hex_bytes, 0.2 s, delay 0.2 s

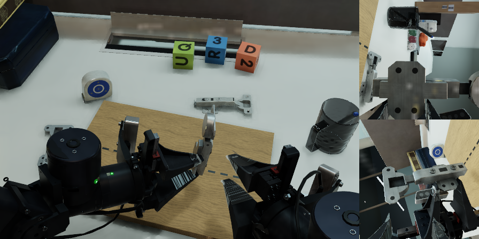R 68 402 284, -46 22 86, -13 94 -30, 36. L 20 466 339, 90 18 39, 17 -98 6, 32. Camera 613, 0 73 69, 100 0 0

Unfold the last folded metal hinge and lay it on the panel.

7F87EB8008588057E595D80A7F280280A805807FFF
